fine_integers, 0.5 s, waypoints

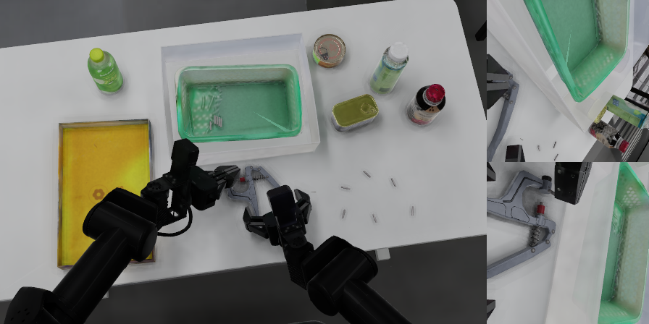R 437 -57 19, 74 21 -64, 28 -96 0, 107. L 490 22 55, 39 -76 -51, -69 -61 38, 3. Camera 144 24 1368, 27 -2 -96, -7 -100 0
43688,-5697,1858,-27202,-3853,-12666,10660,49019,2211,5501,21424,-7078,9150,287

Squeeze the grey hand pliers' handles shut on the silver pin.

43808,-5574,1919,-27159,-3904,-12689,10659,49639,1543,5473,21210,-7287,9274,0
